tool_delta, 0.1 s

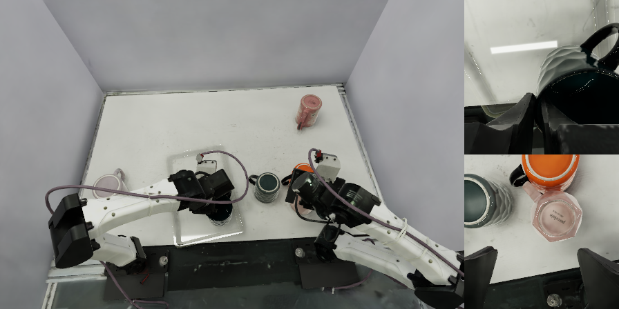R 220 752 295, 5 75 66, 98 9 -19, 84. L -96 803 275, 0 92 38, 100 1 -3, 6. Camera 919, -1 86 51, 100 1 0

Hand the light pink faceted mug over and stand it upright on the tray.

R497515506491501495501 L500500500500500500494
